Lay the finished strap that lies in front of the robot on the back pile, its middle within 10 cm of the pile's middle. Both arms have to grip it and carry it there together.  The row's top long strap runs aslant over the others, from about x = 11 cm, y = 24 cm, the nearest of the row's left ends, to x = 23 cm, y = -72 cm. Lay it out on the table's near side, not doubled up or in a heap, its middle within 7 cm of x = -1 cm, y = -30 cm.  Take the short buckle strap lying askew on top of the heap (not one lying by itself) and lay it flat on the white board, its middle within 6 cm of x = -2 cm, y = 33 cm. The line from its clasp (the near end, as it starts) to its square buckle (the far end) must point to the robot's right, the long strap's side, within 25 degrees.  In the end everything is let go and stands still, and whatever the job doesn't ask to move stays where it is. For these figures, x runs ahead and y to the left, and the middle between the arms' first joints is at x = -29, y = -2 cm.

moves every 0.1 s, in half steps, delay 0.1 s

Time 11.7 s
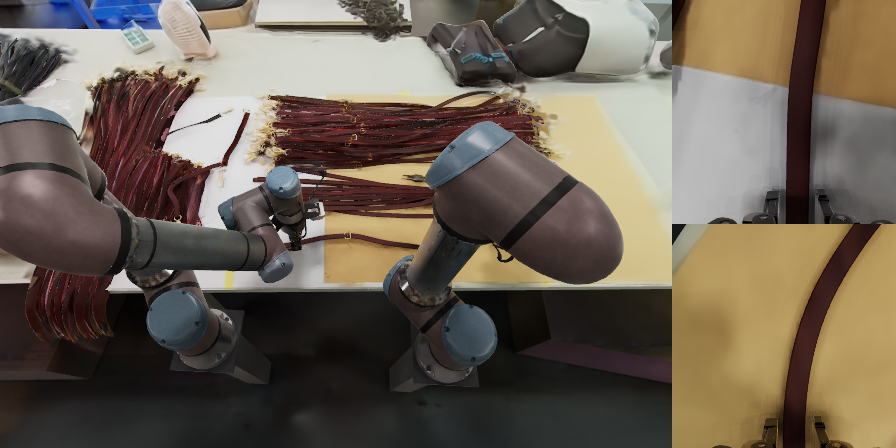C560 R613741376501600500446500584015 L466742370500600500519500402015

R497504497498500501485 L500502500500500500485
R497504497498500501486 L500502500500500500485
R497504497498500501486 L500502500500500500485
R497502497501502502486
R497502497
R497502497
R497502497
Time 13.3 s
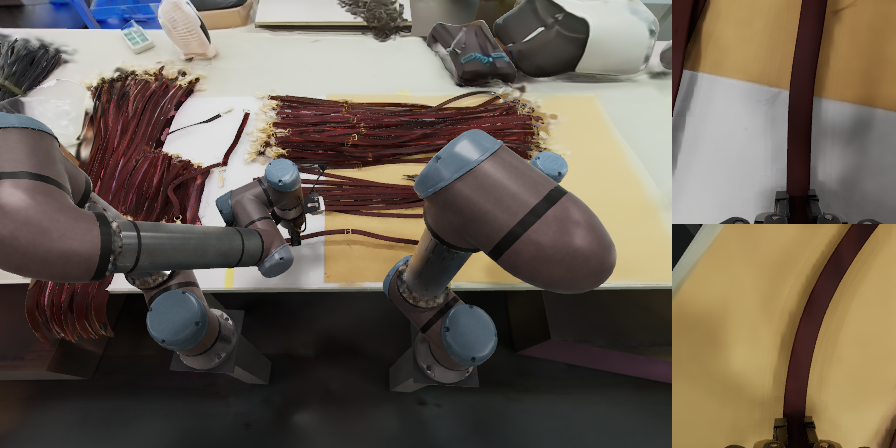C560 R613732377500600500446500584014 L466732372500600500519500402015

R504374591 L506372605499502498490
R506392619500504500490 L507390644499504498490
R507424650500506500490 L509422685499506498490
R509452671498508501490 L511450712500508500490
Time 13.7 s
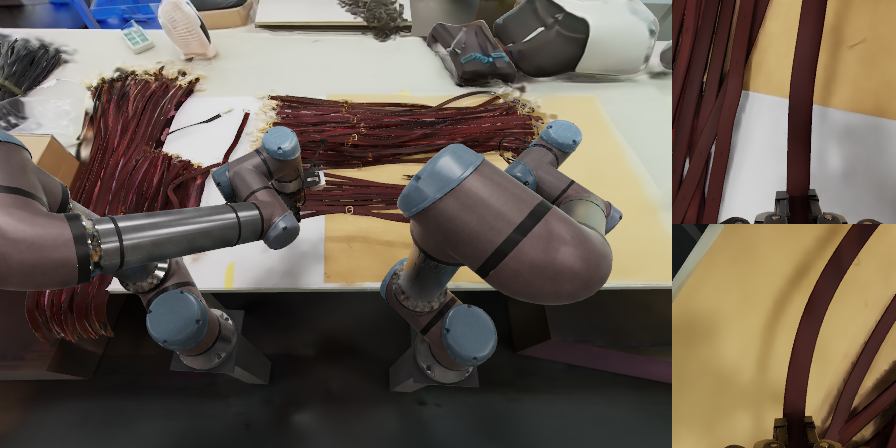C560 R614717389500600500447500585014 L467717385500600500518500402015

R509472685498508501490 L511470728500508500490
R509486693498508501490 L512484738500508500490
R508494698500508500490 L511492743500508500490
R509496700500508500490 L510496745500508500490
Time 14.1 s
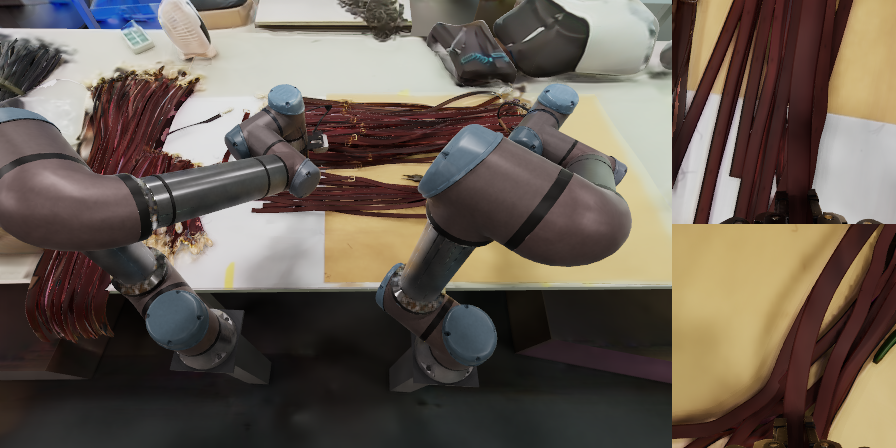C560 R616714411500600500450500586014 L469713412500600500515500401015

R509498700500508500490 L510498745500508500490
R509498700500508500490 L510498745500508500490
R507500700500508500490 L510498745500508500490
R507500700500508500490 L509498743500508500490
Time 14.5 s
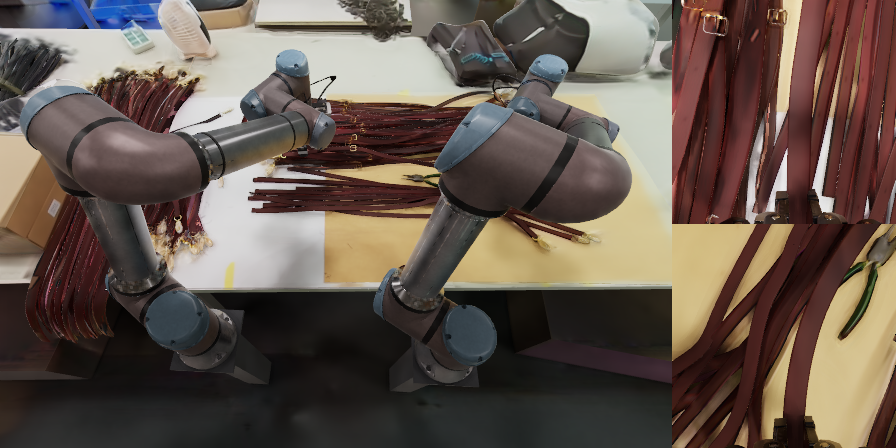C560 R618713435500600500452500588013 L470713442500600500511500401015

R507500700500508500490 L509498743500510500490
R509500700500510500490 L511500743499510498490
R507508686498508501490 L511508726499508498490
R507518671498508501490 L510518710499508498490
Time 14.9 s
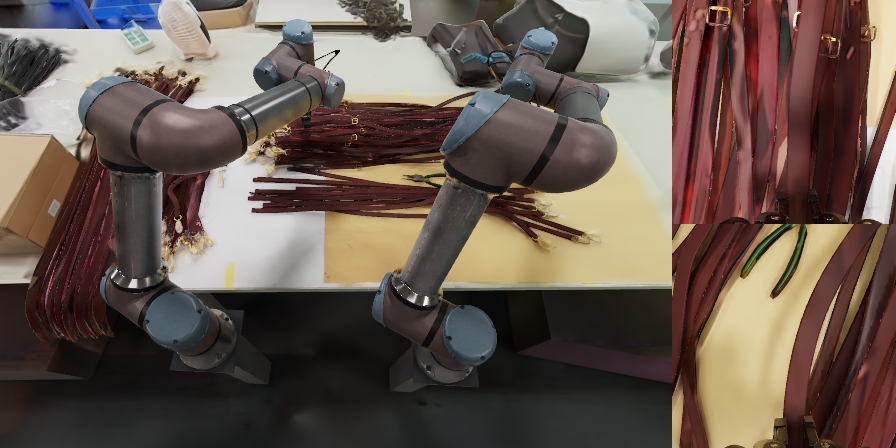C560 R619713459501600500456500590013 L472713471500600500508500400015

R506544640498506501490 L506544669
R504566613 L504566634
R503578580 L503576593
R502582556 L500580563
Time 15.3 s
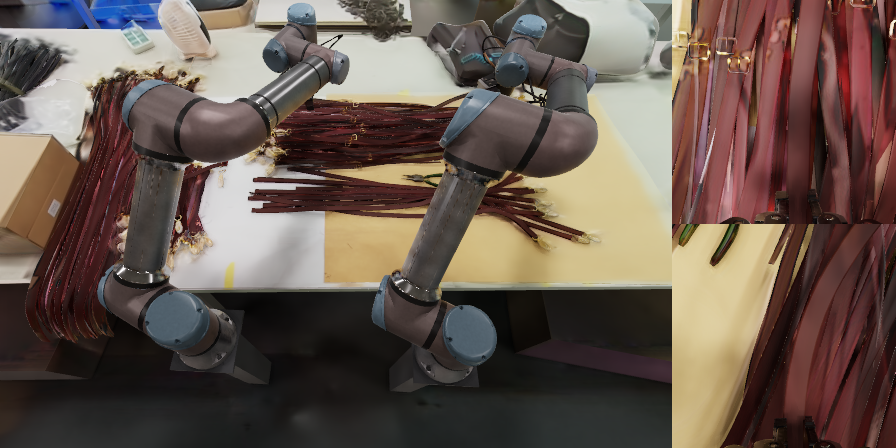C560 R620719476500600499458501591013 L473719491500600500505500400015

R501572533 L499572538
R500562521 L498562521
R501542510502500499519 L497542511500500500517
R499526504502500499519 L498526507500500500517
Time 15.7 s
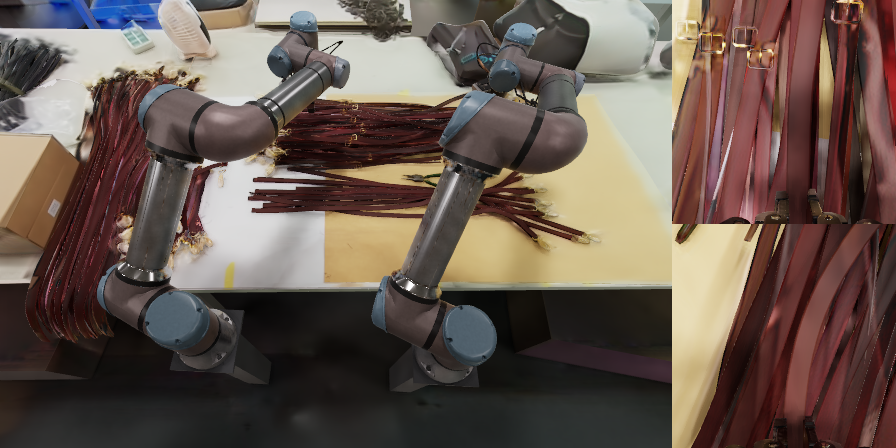C560 R620727480500600499458501591013 L474727495500600500505500400015

R501516502500500500519 L497514503500500500517
R500508500501500502519 L496506501500500500517
R499504498501500502512 L498502501500500500515
hold
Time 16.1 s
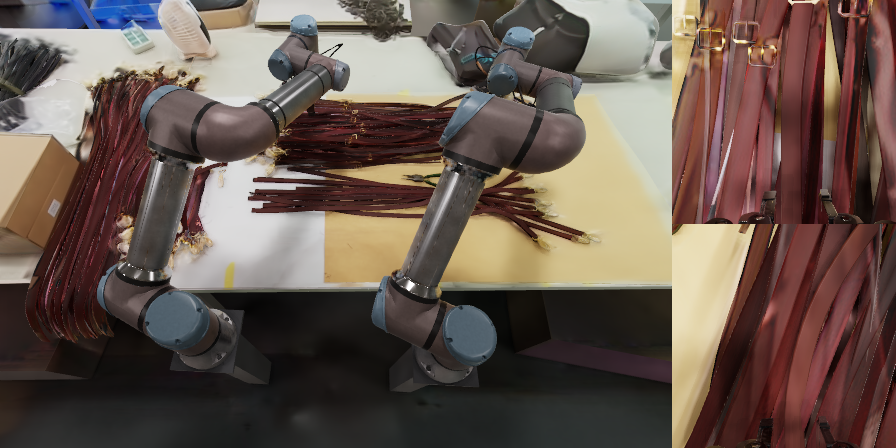C560 R620729480500600500458500591032 L474728495500600500505500400032

hold
hold
hold
hold
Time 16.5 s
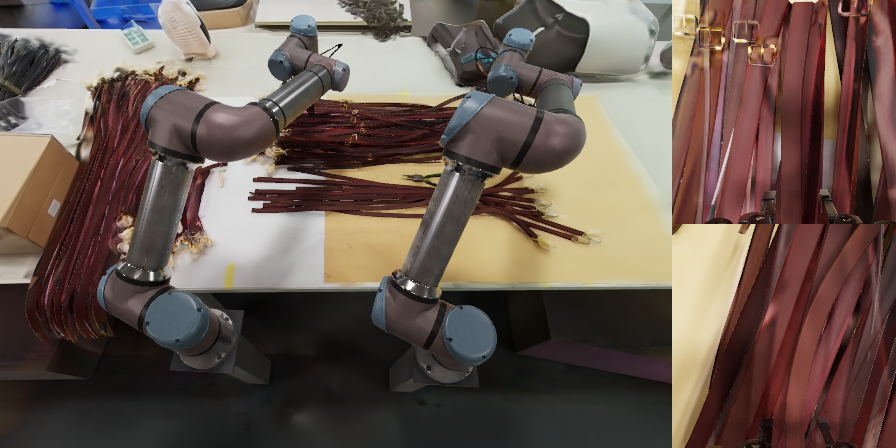C560 R620729480500600500458500591032 L473728495500600500505500400032

hold
R501496502
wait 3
R500476500 L499476498
R501454498 L499454496
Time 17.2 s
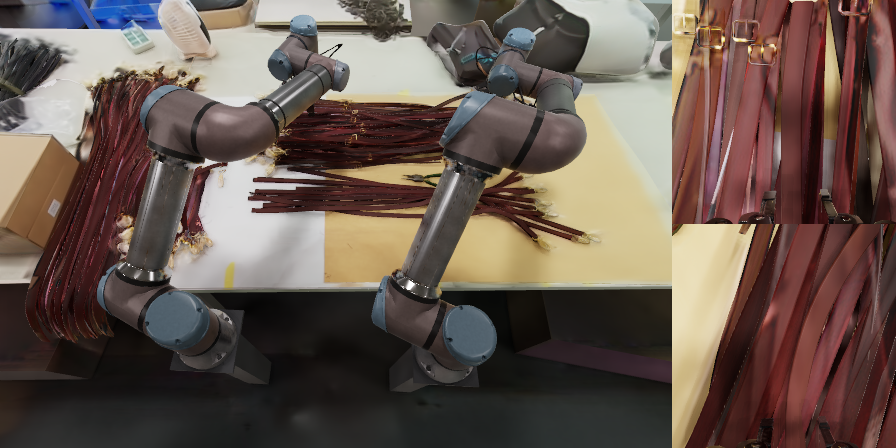C560 R620729480500600500458500591032 L473728495500600499505499400032

R509424481 L490420482
R515400464500502500500 L483390465
R527416442498510501500 L464406419
R536438423498518501500 L445432377502502499500
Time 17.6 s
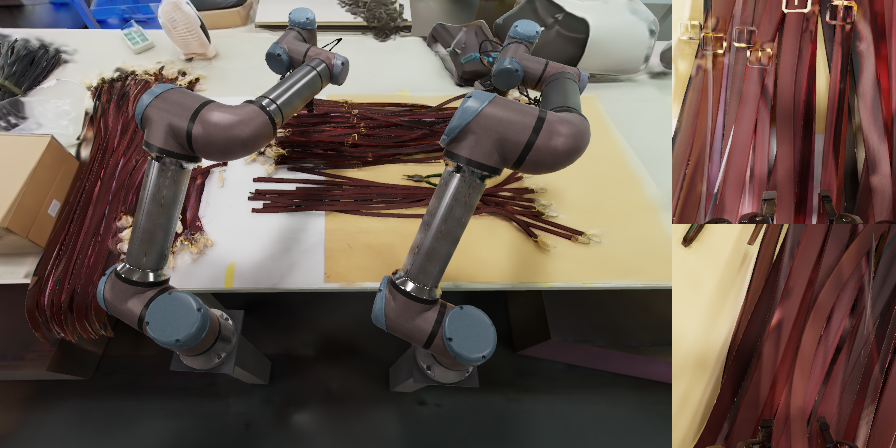C560 R621719478500600500458500591032 L472719493500600499505499400032

R544472402498526501500 L427466338
R550496387498530501500 L417490312
R554512378500532500500 L410508295502504499500
R556522373500532500500 L406518288
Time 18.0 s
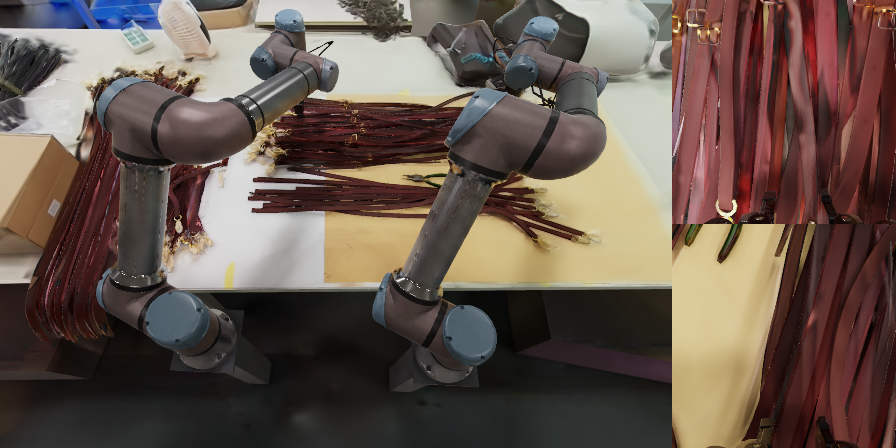C560 R627715466500600500468500595032 L463716473500600500504500400032

R558526370500532500500 L405522284
R557528368500532500500 L404524282500504500500
R559530368500532500500 L404526282
R559530368500532500500 L404526282500504500500
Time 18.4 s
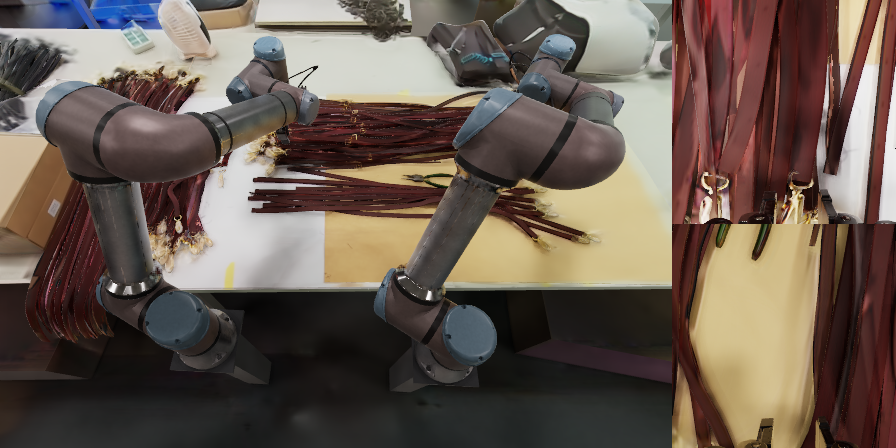C560 R634718451500600500481500598032 L451719447500600499503499400032

R556532371500532500500 L405528286
R555534375500530500500 L407530290502506499500
R554540373500524500500 L414538308
R558548370500516500500 L421544325
